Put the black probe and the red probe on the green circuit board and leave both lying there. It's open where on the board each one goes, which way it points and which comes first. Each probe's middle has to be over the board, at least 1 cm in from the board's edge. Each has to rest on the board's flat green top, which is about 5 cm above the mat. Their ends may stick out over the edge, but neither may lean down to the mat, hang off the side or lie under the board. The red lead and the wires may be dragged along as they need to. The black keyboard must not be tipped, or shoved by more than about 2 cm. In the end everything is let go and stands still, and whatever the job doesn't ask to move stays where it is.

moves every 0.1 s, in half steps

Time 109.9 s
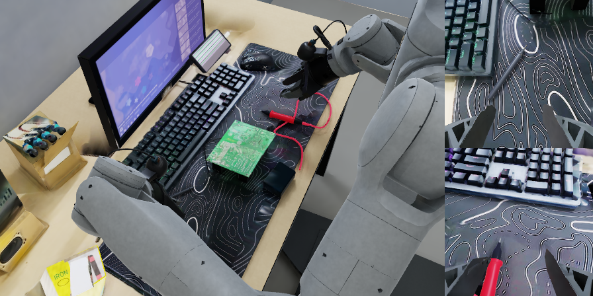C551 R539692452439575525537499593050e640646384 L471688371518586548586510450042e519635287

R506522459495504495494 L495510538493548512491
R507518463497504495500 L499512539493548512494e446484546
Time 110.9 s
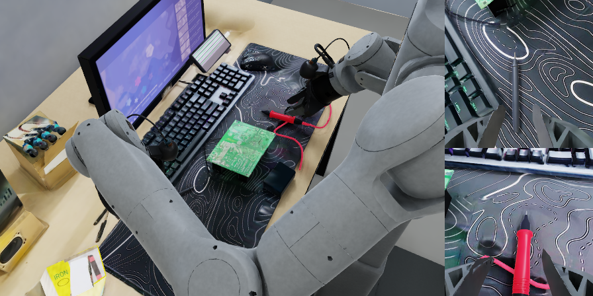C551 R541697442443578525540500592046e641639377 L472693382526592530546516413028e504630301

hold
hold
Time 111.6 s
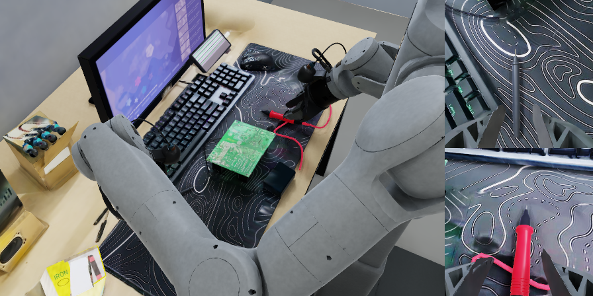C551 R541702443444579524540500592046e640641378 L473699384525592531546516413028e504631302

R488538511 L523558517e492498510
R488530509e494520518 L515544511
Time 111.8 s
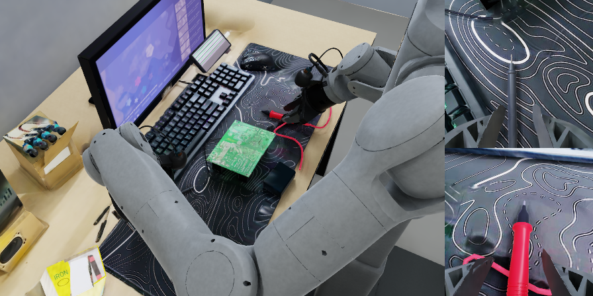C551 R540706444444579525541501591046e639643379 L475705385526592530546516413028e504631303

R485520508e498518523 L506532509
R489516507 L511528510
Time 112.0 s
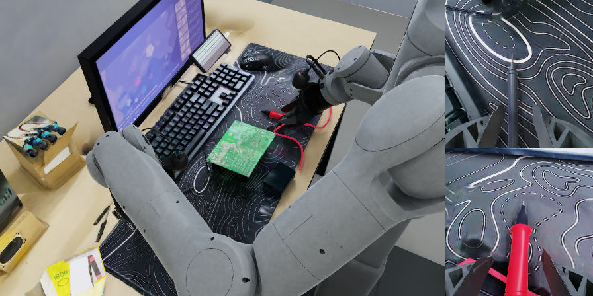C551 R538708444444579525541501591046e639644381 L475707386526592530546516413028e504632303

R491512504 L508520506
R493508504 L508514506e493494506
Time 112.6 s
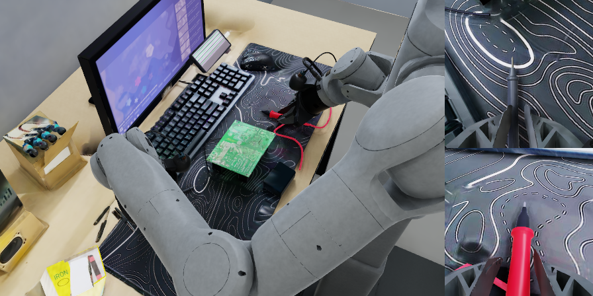C551 R537709445444579525541501591025e638646381 L476710387526591531546516413012e503631304

R499498502500500500468 L500502498500500500486
R500500500500500500483 L500502500500500500493
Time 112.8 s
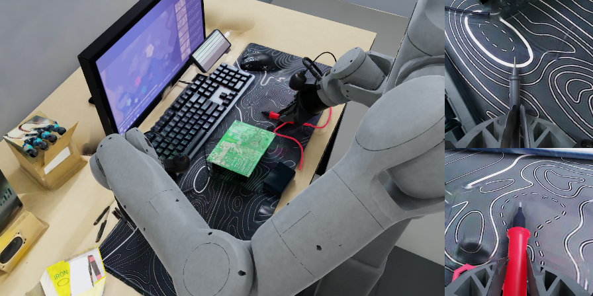C551 R537709445444579525541501591018e638646381 L476710387526591531546516413008e503631304

R500500500500500500483 L500502500500500500493
R500500500500500500483 L500500500500500500493
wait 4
R500490500 L500488500
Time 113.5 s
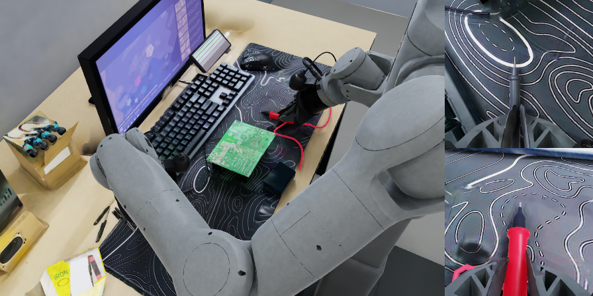C551 R537709445444579525541501591018e638646382 L476710387526592530546516413008e503631304

R500482500500496500490 L500476500
R498466500502492500490 L498450500
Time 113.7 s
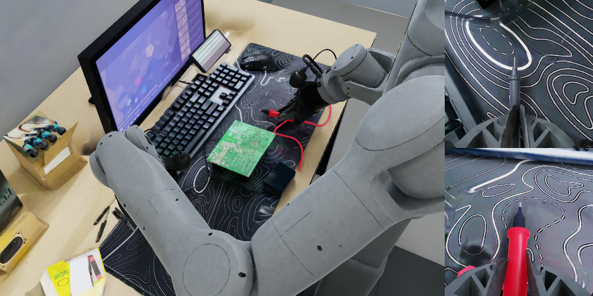C551 R537707445444579524539501592018e638646383 L477707387527592530546515413008e503630303

R500456500502490500490 L496430501
R496440499500484502490 L513416511500496502493
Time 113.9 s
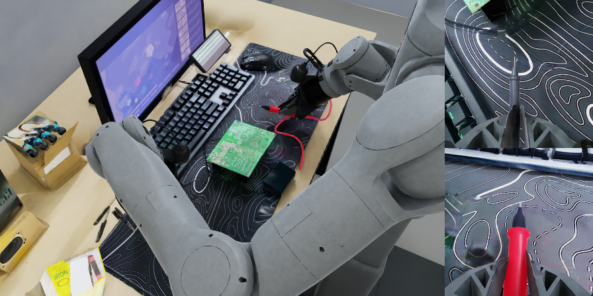C551 R537702444443579521535501594018e641646386 L477700387527592530547515413008e502628302

R496430499500480502490 L529410518500492502493e491460473
R484440504503470503490 L568440535502486501493e500474473
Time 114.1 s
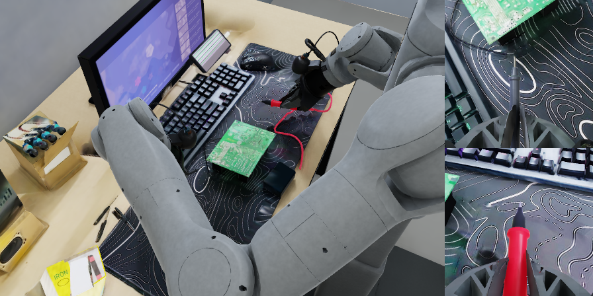C551 R537695444441579515527501596018e643648393 L481692390525592532552515416008e502625299

R476456504503462505490 L591476543501478504493
R473472509503460505490e500526591 L619496549500478500493
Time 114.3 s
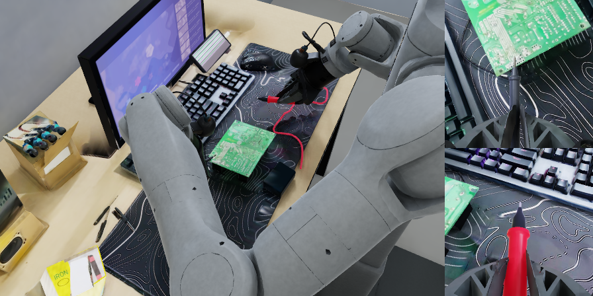C551 R534692443438578506512501599018e645650403 L491690395520592534560516421008e503625298

R473480507503460503490e490524585 L621498548501476498493
R471490509503462503490 L612498546501480498493
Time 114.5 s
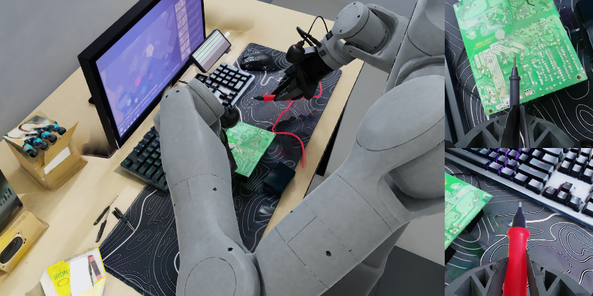C551 R531690443436577497497501600018e644653411 L502690399517592536567515428008e504628298

R471494509501462506490 L606498544502482500493
R475498506501466504490 L579510536502488500493
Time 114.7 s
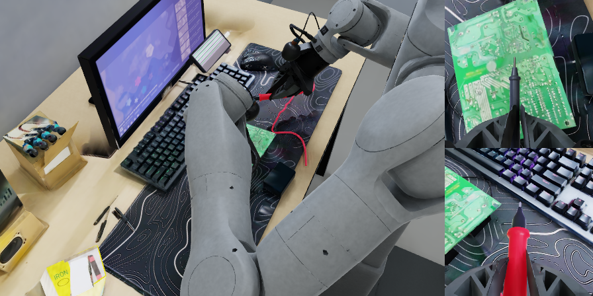C551 R528689444436576488483501599018e643654420 L511690403514592537572516432008e505631300

R477498508500470502490 L560524526501494498493
R481498505500474502490 L532530513
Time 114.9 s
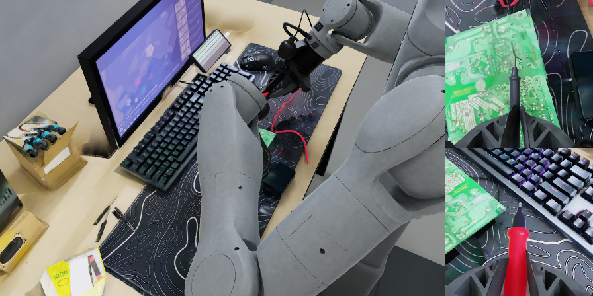C551 R526689444437575481473501596018e641654427 L515693405514592537574516434008e506633301

R485500506500480502490e477508532 L522526507
R490500502500486502490e483508513 L507520502
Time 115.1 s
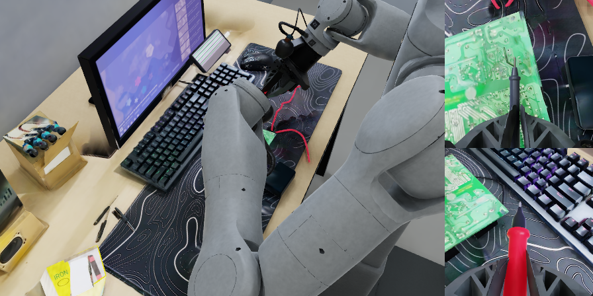C551 R525689444438575477466501594018e639655430 L517695406514592537574516434008e507635301

R491498504500492502490 L502516501
R496500501 L500508502e510512500
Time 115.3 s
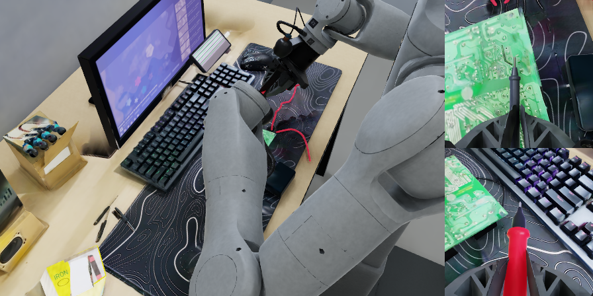C551 R524689444438575476464500593018e638655431 L517697406514592537573516434008e508635302

Le508510500
L503500503
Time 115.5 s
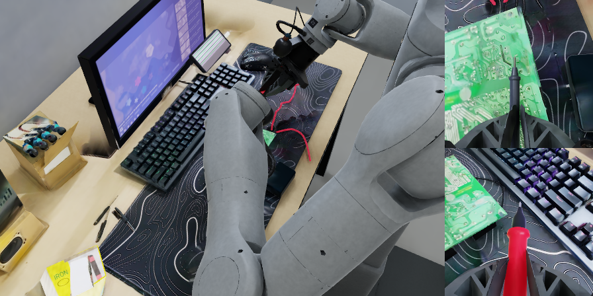C551 R524689444438575476464500593018e638655431 L517697406514592537574515434008e508636302

L500498502
hold
L500498502500498500517
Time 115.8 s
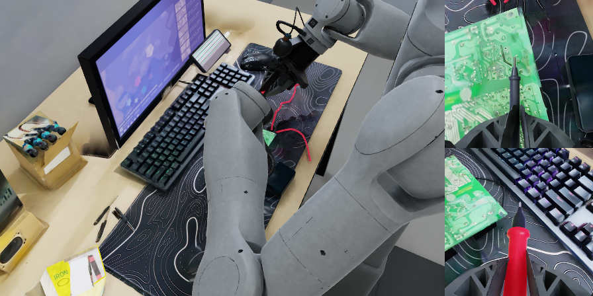C551 R524689444438574476464500593018e638655431 L517697406514592537574515434010e508636302

L500500500500498500517
L502498501502500500513
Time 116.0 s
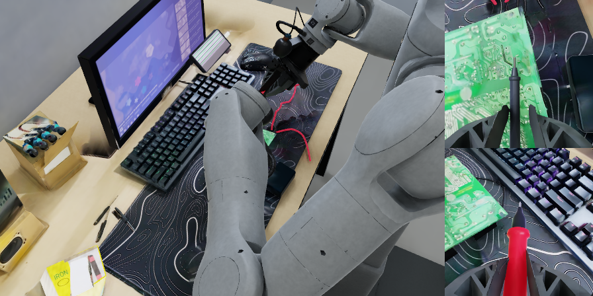C551 R524689444438574476464500593018e638655431 L517697406514592538574515434023e509637302

L502498500
hold
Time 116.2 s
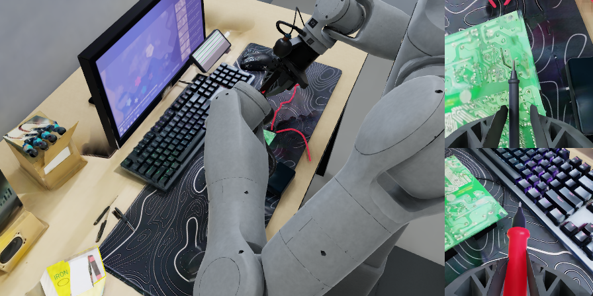C551 R524689444438574476464500593018e638655431 L517697406514591538574516434024e509637302

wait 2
L498490499
L495478497
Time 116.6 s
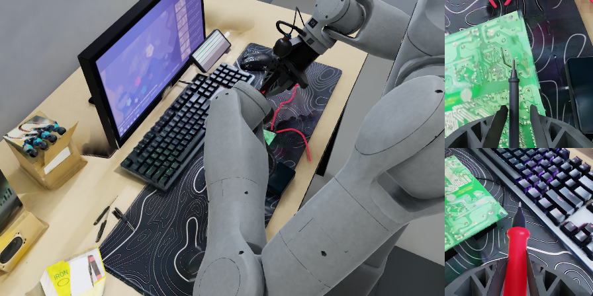C551 R524689444438574476464500593018e638655431 L517696406515591538574515435024e508636301

R493500489500498500490 L489458488
R486500479500494500490 L485444479
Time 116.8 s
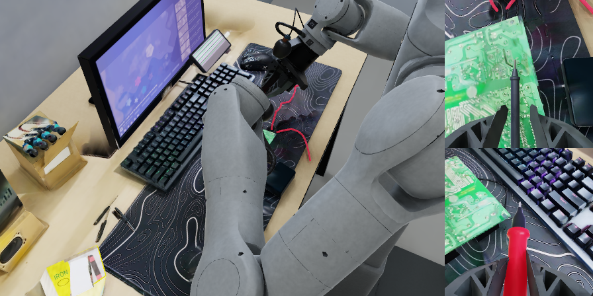C551 R524689443438574475463501593018e637656432 L516691404515591538574515434024e508634300

R476500461500488500490 L470440454
R468502446500484500490 L460444432
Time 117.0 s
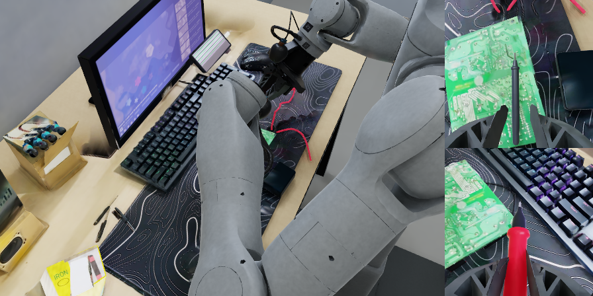C551 R521689438439574472458500591018e635656433 L514685399515591538574515434024e508630295

R457502424500480500490e455520509 L452454413
R449502410500476500490e441522511 L452458405
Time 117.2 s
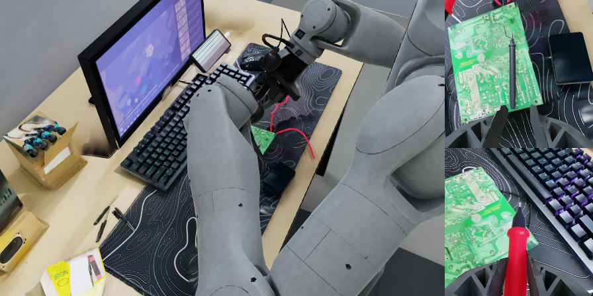C551 R517690430442575468452500588018e630658434 L509680391515591539573516434024e510623287

R443500405499474502490 L458468412
R447502412500474500490 L463474425
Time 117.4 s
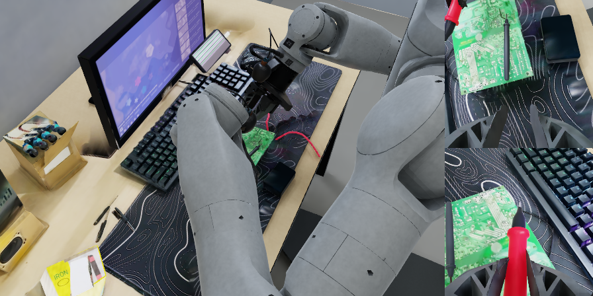C551 R511691421445575462444501583018e624660435 L506676383515591539574516434024e512617280

R461514435500480500490 L475482449e522466464
R472524455500488502490 L481488466e515480478
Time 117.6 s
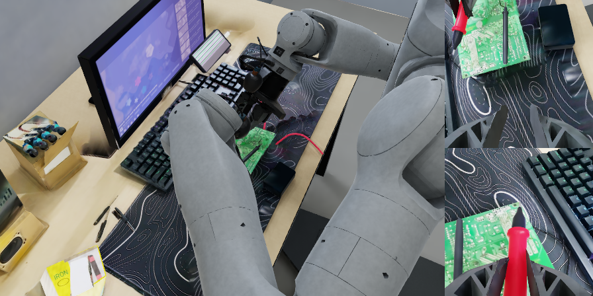C551 R508692415447574459439500579018e620661436 L503674378514591538574516435024e514614276

R486532479 L496498484
R493528489 L499500494
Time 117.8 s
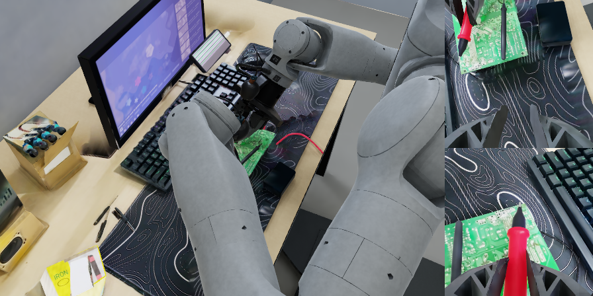C551 R506695413448574458438500578018e619662435 L502674377514591538574516435024e515613276

R498522499
R501516498500498498490
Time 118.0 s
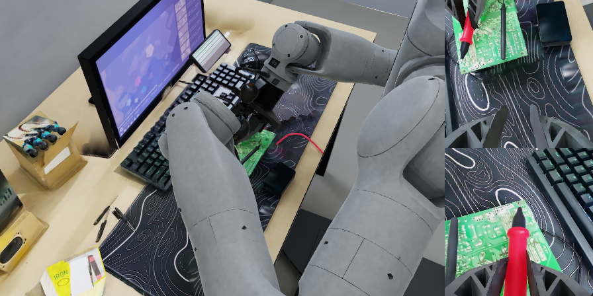C551 R506697413448574458437500578018e619662434 L503674377514591538574516435024e515613276

R500508498
Re497504486
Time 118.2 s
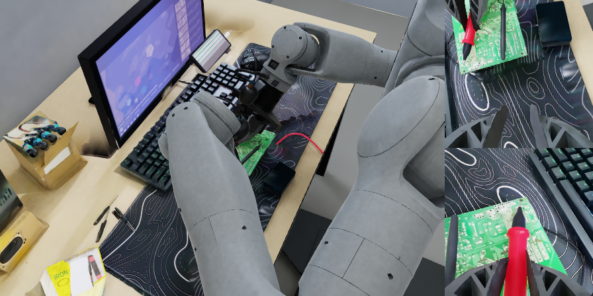C551 R506698412449575458437500578018e618662434 L503674377514591538574516435024e515613276

Re499504486
hold
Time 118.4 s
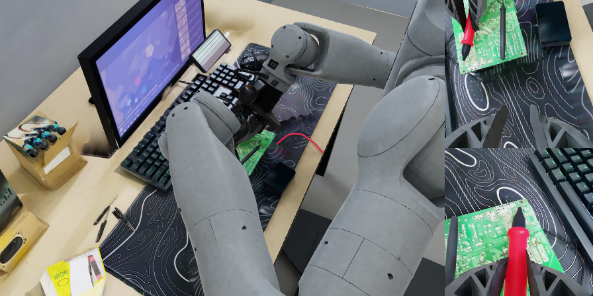C551 R506698412449575458437500577018e618663433 L503674377514591538574516435024e515613276

hold
hold
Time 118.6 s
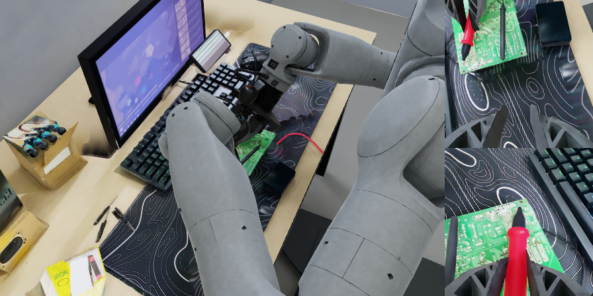C551 R506698412449575458437500577018e618663433 L503674377514591538574516435024e515613276

R502500501500500500517
R502500501500500500517
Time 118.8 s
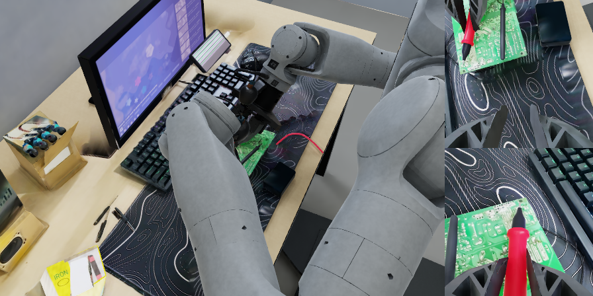C551 R506698412449575458437500578025e618663433 L503674377514591538574516435024e515613276

R500500500500500500514
hold
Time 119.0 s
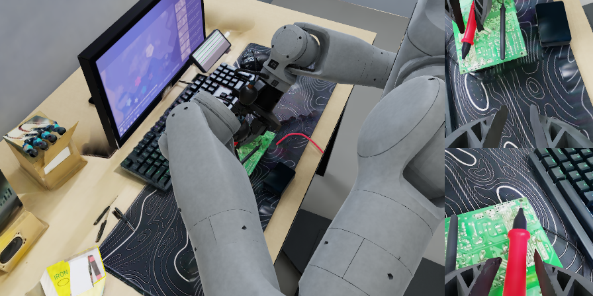C551 R506698412449575458437501578033e618663433 L503674377514591538574516435024e515613276

hold
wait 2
R502486501
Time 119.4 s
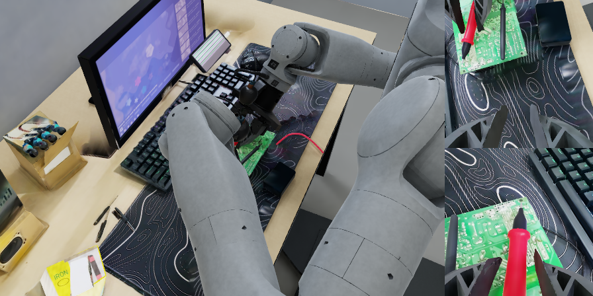C551 R506698412449575457437501578033e618663433 L503674377514591538574516435024e515613276

R505474503
R509452518
